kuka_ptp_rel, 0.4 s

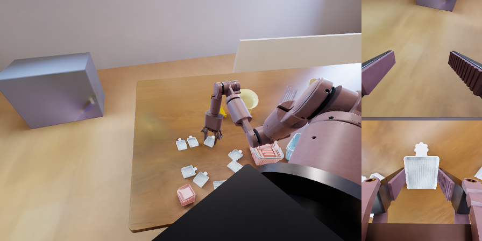R joints -77 68 127 -79 17 106 47, 470 -555 35, -1 -1 -100, -94 -34 1, 50. L joints -82 -99 95 -98 20 43 -25, 584 433 33, 75 -1 -67, -2 -100 -1, 81. Torso joints 135. Base. Head -37 41. Camera 48 -37 753, 60 -45 -66, -60 -80 0

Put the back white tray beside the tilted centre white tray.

R: PTP_REL {A1 1.52, A2 -3.07, A3 -4.66, A4 3.93, A5 3.51, A6 -2.17, A7 -13.09}
R: GRIP(43.6)
